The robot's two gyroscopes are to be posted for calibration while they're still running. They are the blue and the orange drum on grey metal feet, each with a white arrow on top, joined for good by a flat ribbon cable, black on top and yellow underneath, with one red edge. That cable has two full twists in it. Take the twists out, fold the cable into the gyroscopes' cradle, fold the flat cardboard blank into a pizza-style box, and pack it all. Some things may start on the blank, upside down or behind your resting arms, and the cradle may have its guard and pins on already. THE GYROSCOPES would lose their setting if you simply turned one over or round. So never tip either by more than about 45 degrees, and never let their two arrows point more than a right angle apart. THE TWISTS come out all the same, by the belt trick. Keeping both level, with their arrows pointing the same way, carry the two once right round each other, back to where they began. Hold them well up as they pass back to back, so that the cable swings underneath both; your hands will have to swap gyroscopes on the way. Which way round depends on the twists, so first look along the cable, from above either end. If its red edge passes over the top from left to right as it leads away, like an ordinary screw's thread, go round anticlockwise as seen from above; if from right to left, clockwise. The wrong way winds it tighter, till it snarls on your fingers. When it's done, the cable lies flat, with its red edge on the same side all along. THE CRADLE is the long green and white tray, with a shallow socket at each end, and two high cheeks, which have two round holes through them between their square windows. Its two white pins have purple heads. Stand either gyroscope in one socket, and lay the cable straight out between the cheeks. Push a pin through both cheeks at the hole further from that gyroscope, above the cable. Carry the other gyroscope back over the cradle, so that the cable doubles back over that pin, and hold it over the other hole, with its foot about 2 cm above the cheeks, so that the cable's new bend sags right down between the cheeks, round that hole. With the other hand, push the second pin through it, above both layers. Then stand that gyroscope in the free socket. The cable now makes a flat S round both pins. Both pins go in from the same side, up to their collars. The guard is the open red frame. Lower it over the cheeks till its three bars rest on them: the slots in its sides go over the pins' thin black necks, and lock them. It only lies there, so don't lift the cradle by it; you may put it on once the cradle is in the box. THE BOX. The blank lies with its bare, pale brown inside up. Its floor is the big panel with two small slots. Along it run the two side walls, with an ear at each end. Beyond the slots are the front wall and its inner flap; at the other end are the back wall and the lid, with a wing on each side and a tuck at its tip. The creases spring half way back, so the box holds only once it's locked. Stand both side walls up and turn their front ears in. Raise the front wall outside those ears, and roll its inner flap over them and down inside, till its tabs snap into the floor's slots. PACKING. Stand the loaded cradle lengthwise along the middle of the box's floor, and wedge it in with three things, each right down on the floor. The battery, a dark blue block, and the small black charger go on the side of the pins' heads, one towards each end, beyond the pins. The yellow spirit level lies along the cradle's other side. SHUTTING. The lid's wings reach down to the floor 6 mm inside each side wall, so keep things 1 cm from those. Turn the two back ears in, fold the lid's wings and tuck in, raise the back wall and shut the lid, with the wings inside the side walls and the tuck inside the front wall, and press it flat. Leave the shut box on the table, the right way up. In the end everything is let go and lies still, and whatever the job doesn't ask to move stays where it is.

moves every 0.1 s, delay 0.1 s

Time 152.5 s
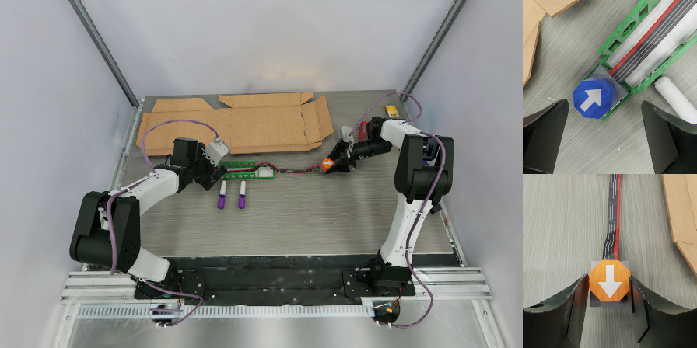C560 R557698372410543500501502600038 L454695369532573560568526432078

L529462473
L536484466
L535495467497497499500
L530501468499492497500
